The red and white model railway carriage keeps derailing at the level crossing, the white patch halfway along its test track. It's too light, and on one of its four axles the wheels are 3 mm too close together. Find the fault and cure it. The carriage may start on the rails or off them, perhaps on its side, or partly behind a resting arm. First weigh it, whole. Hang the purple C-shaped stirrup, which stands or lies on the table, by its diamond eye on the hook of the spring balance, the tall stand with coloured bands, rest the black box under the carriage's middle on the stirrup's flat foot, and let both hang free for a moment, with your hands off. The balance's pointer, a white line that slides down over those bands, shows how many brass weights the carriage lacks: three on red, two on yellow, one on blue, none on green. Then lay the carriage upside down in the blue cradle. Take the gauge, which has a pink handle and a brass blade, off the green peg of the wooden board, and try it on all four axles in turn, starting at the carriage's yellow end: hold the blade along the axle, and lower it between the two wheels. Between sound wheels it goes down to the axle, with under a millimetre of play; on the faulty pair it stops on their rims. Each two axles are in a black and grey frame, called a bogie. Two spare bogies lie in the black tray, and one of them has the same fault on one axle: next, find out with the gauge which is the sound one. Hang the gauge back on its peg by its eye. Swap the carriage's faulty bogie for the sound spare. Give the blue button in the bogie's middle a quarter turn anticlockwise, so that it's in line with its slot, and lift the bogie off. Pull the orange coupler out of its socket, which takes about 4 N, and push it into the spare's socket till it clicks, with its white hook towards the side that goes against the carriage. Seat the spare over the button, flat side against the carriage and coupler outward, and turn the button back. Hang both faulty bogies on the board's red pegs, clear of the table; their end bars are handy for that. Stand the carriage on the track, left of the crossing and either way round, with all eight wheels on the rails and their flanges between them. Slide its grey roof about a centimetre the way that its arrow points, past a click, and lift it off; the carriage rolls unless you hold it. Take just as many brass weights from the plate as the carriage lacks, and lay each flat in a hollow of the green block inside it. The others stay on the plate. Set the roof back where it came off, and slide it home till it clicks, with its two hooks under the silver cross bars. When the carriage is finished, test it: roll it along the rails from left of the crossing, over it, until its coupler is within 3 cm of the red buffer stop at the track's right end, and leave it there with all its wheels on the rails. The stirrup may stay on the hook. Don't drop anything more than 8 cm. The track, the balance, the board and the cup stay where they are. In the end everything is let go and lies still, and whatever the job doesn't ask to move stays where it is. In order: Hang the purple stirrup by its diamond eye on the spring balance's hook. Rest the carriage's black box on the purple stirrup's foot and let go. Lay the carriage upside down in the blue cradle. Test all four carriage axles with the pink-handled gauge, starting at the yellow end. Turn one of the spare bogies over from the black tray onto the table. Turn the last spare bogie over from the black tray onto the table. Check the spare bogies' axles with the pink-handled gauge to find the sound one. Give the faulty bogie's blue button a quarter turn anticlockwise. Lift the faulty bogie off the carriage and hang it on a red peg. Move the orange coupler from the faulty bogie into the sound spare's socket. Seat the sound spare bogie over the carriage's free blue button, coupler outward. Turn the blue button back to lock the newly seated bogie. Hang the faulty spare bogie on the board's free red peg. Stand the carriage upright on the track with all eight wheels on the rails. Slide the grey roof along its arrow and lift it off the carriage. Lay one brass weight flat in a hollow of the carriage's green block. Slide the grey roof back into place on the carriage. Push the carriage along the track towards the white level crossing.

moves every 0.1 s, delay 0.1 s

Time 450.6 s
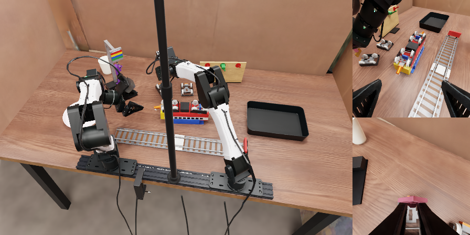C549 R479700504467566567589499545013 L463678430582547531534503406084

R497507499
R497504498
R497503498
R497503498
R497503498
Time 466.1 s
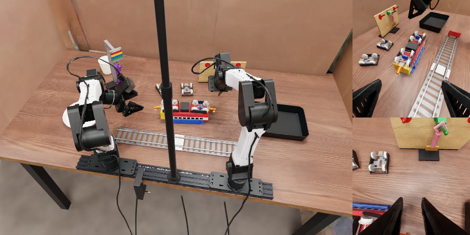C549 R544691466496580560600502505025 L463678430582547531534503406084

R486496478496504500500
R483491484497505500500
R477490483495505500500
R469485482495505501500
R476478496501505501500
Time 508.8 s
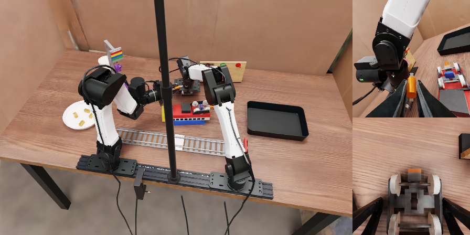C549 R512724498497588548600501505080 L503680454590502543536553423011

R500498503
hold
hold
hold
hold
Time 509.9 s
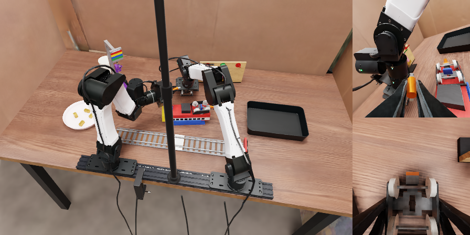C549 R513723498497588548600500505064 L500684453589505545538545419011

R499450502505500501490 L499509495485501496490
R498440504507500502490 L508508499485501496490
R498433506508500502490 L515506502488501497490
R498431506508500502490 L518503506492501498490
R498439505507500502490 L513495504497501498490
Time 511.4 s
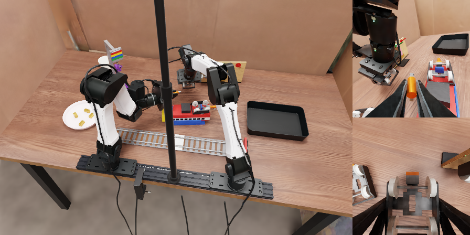C549 R514707496493587548598498518064 L501687453590509543539528412011

R497476479505470499490 L501497501
R496480477504469499490 L501498501
R495481477504469499490 L501498501
R494480477505469500490 L501498501
R494479477506469500490 L500498501
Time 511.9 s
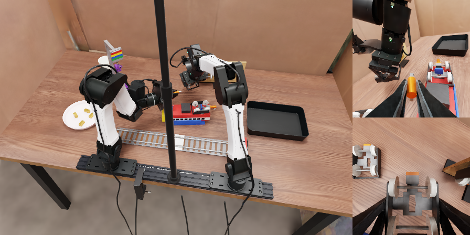C549 R515704490482586547589494545064 L502687453590509543539528412011

R494479475505468500490
R494480474505468500490
R493481474505468500490
R493481473505468500490
R492475477507468501490
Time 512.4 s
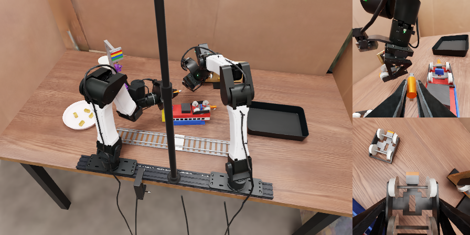C549 R516700484468586541566490574064 L502686453590509543539528413011

R492468481510468501490
R492468481510468502490
R492468481510468502490
R492477482508468502490
R492483483507468502490
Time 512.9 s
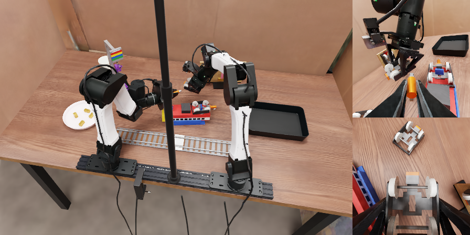C549 R517698476458586529537487592064 L502686453590509543539528413011

R491483484507468503490
R492484484507469503490
R492485484508469503490
R493486483507469503490
R493485483507469504490
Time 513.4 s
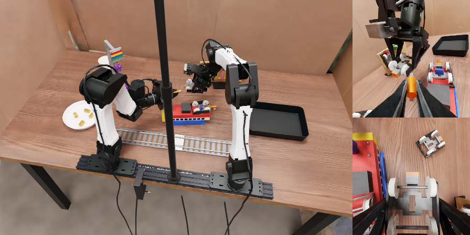C549 R518694469453587516503484599064 L502686453590509543539528413011

R493486485508469504490
R492488490507477505490
R492489492507480505490
R493489490505483504490
R494489490504483504490
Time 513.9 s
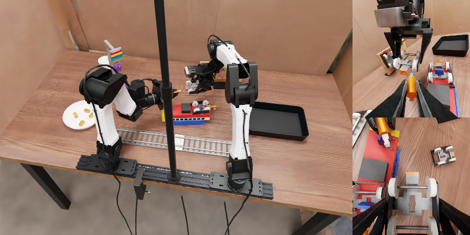C549 R519692464450587507476479595064 L502686453590509543539528413011

R494489491504485504490
R495490492504486504490
R495490491504487504490
R495490492503488504490
R494491495502491505490
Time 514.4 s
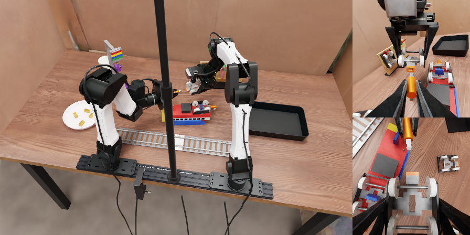C549 R520690461451587502462477590064 L502686453590509543540528413011

R494493497502494505490
R494495497501497505490
R493495496500498505490
R493495495499499505490
R493496495499499505490
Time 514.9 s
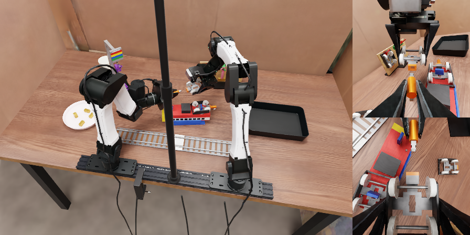C549 R520689461451587501458475587064 L502686453590509543540528413011

R494496496499499504490
R496497496499499503490
R498498497
R499499498
R500500498
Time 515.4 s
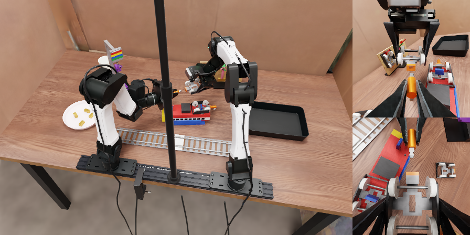C549 R518688461447585500458473587064 L502686453590509543540528413011

R500500498
R501500498
R501500498
hold
hold
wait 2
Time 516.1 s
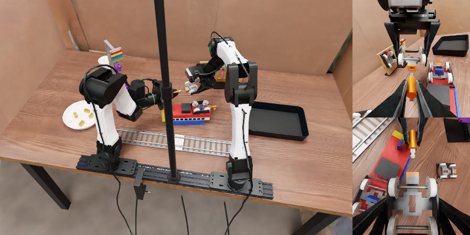C549 R518688460447585500458474587064 L502686453590509543540528413011

hold
L503501502502499499490
L506501503
L508504504502499499490
L509509503500499499490
L508509503
L505510502
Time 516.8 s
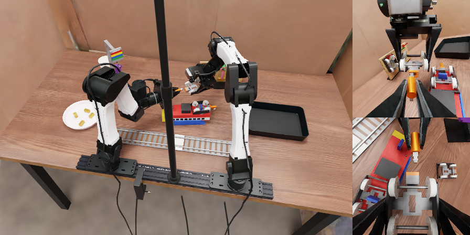C549 R518688460447585499458474587064 L504685454589505544541532414011

L503510501497499501490
L502509500
L502508499
L502508499
L502508499
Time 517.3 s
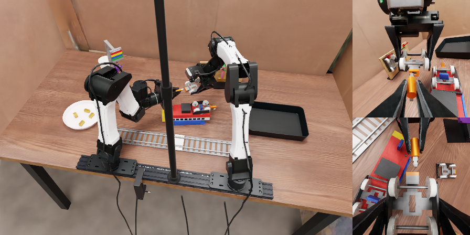C549 R518688460447585500458474587064 L504685455589505545542532415011

L502508499
L501507499
L501505499
L500503499
hold
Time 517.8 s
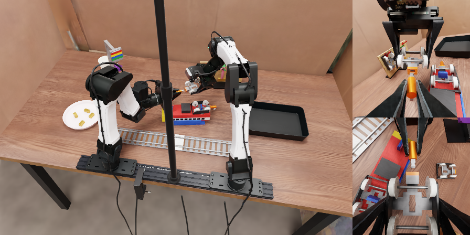C549 R518688460447585500458474587064 L505687455589506545542530414011

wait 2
R495501499500499500490
R491501497500498500490
R490500496500497500490
R489500496500497500490
R488499497501497500490
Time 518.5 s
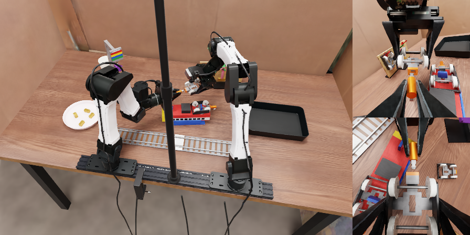C549 R517688460447585499457474586064 L505687455589506545541530414011

R489499497
R489499496500497500490
R487500495500497501490
R483499494499496502490
R480498491498495504490
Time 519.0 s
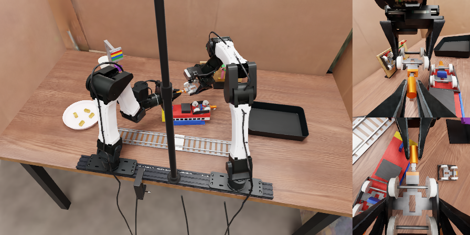C549 R517688459449586499456474586064 L505687454589506545541530414011

R481498492498496504490
R482497492498496505490 L499500502
R483497492497497505490 L499500502
R482497492497497505490 L499500502
R481496491497497506490 L499501502
